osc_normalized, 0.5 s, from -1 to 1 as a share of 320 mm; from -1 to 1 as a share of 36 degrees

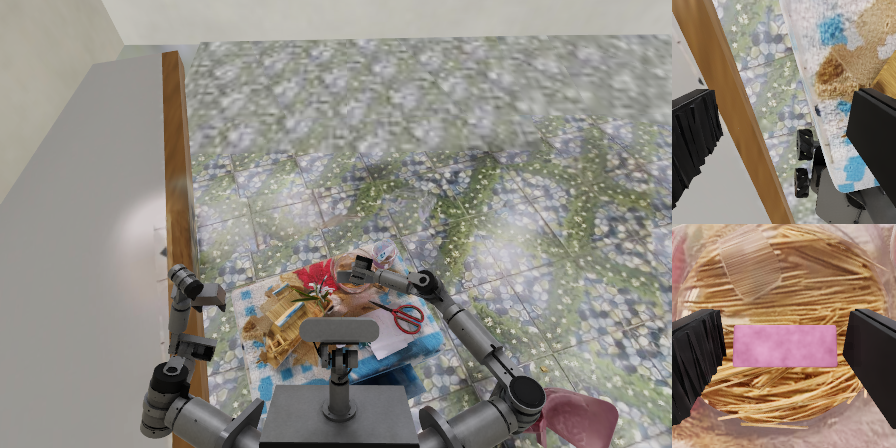R 571 -54 48, 50 0 -87, 0 -100 0, 68. L 362 449 215, 4 -1 -100, 3 -100 1, 72. Camera -89 -5 1411, 56 2 -83, 1 -100 -1

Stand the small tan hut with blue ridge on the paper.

[0.004, 0.003, 0.062, 0.003, 0.003, 0.000, -0.89, 0.000, 0.000, 0.000, 0.000, 0.000, 0.000, -0.99]
